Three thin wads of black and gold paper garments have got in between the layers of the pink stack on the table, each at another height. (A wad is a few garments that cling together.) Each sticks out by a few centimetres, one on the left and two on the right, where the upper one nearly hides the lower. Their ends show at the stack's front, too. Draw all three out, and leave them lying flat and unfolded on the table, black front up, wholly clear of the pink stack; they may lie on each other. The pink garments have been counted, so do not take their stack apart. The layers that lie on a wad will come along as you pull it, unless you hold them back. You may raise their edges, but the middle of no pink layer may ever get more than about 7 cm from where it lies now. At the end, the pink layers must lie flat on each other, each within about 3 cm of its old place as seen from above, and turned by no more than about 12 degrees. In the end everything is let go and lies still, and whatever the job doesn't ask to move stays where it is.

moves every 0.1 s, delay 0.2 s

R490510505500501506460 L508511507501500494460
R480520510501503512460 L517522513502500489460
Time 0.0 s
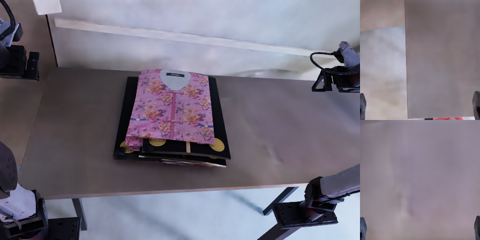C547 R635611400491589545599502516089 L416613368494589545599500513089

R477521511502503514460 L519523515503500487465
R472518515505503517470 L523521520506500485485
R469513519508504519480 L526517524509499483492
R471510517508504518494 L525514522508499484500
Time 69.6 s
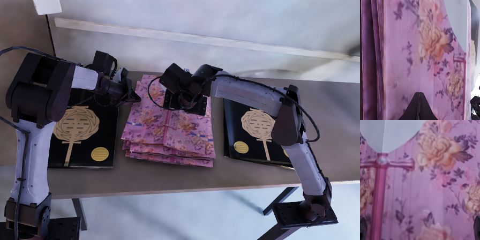C547 R529661411502584555600502493097 L489668420576556534559420501000

R505517501503504497500 L499506497
R503516502503503498500 L500505498
R504515501503503497500 L500504499
R504513501503503498500 L500504499
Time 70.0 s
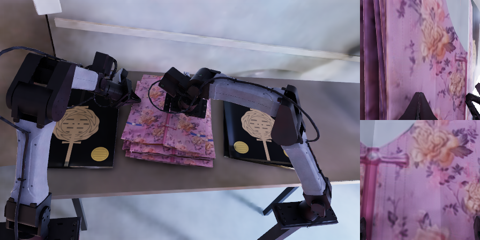C547 R530665410504584554600500492097 L489669419575556533559420501000

R503512502503503498500 L500504499
R504515501503503497500 L500504498
R504511501503503497500 L500503498
R504510501502503497500 L500503498
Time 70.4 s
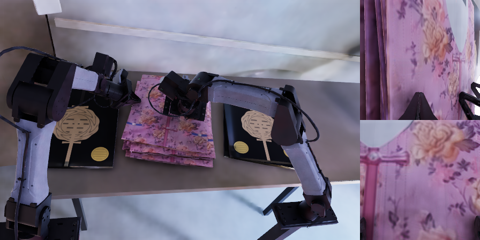C547 R530668411504584555600501492097 L489669419576556534559420501000

R505509500502503497500 L500502498
R505509500502503497500 L500503498
R505509500502503497500 L500502498
R505509500502503497500
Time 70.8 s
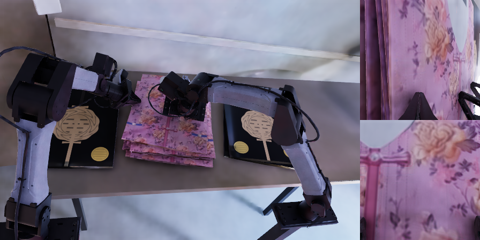C547 R530668411504583555600501492097 L489670419575556533559420501000

R505509500502502497500
R504508500501502497500
R504508500
R504507499
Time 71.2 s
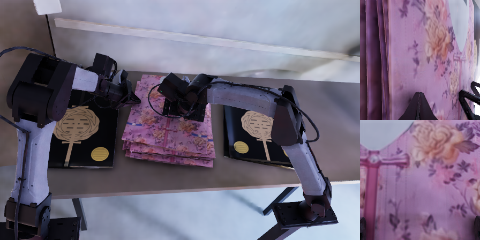C547 R530668411505582558600501490097 L489670419576556533559420501000

R504507499
R503506499498500498500
R503506498498500498500
R501505498
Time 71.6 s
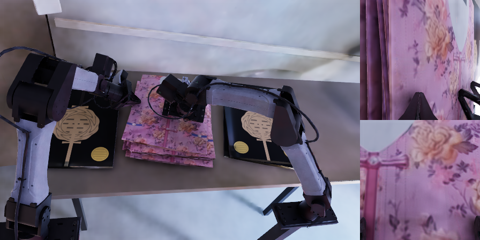C547 R530668411506581558599501489097 L489670419576556533559420501000

R501505497
R501505498
R501505497
R501505497497499499500
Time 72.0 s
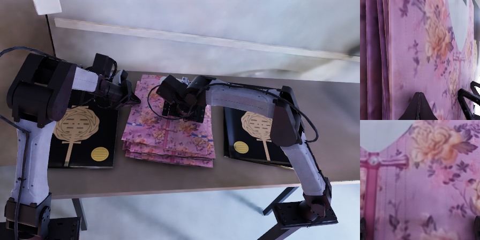C547 R530669411506581559599500489097 L489670419576556533559420502000

R501493497497499499500 L500490500
R501481497 L499479500
R508471496 L494469498500500500540
R516462495 L488458497501500499540
R529455494 L475451494502499500540
R540445493500499503500 L463453492501499501521
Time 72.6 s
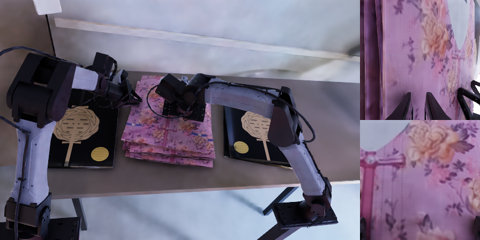C547 R531668410509582557599496489097 L489666418576556532559419502039

R545440493501499505500 L461453491503500500514
R539439496503498508500 L464452490505501499500
R531446497504497509500 L470456488505502499500
R518457499504496508500 L481464491505503499500
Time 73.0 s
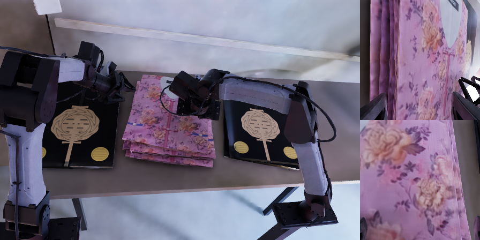C547 R547660408515583553599491487097 L476658416574558533560420507059

R512463500504496508500 L485467492504503499500
R509465500504496508500 L487469493505503499500
R511465499504496508500 L486468494505503499500
R509462500505497508500 L486467496506502499500
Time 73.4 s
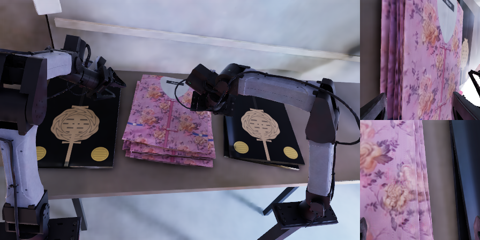C547 R555656407515584553599491487097 L470654413575558532559420507059

R507462501506497509500 L489467497506502499500
R504465501505497508500 L492469496506502499500
R505468500505497508500 L493470497506502499500
R504468501505497508500 L493470498506502499500
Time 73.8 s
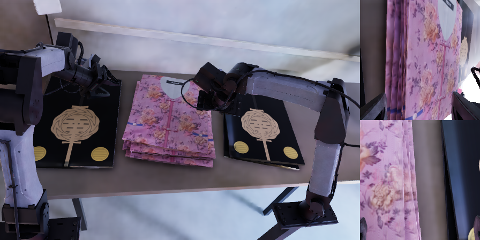C547 R559653407514584553599491488097 L466651411575558531559420507059

R505468500505497508500 L492470498507501499500
R503467501505497508500 L493471498507501499500
R500468501505497508500 L495473498506501499500
R498470502505497508500 L498475499506501499500
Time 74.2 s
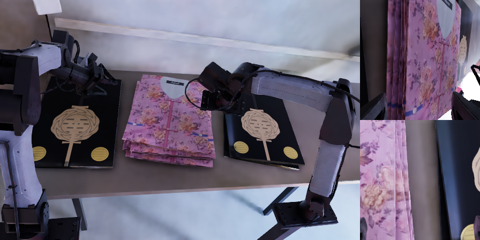C547 R562652407514584553599491488097 L464650411575558531559420507059

R497472501505497508500 L499476500506501499500
R497472501505497508500 L499476501506501499500
R496472501505498508500 L499476501506501499500
R496471502505498508500 L499476501506501499500
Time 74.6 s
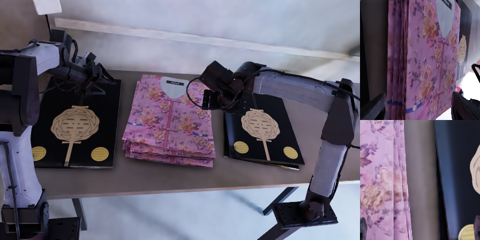C547 R562652407514584553599491488097 L464649410575558531559420507059

R496473502505498508500 L499479501506501500500
R497479502504498506500 L500485501504501500500
R497488502502499504500 L500495500
R498497501 L500502500
